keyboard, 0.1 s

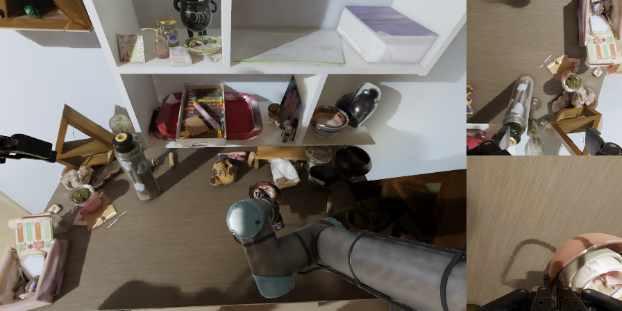R 156 669 341, 40 78 48, -46 -29 84, 7. L -386 342 274, -3 89 45, -100 -1 -5, 87. Camera 765, 2 76 64, 100 -3 0

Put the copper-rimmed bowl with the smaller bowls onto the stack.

R> d21 r19 w2 q2 x7
